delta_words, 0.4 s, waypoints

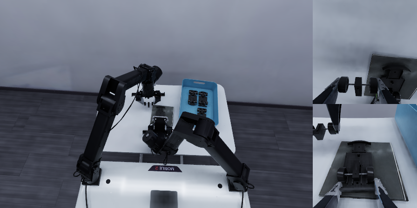R 30 921 469, 5 40 91, 100 0 -5, 49. L -32 882 573, 0 100 -4, 100 0 1, 51. Camera 938, 1 84 54, 100 -1 0

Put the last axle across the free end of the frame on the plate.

R close 10 L right 43 down 5 near 10 tipnear 2 cw 2 close 11
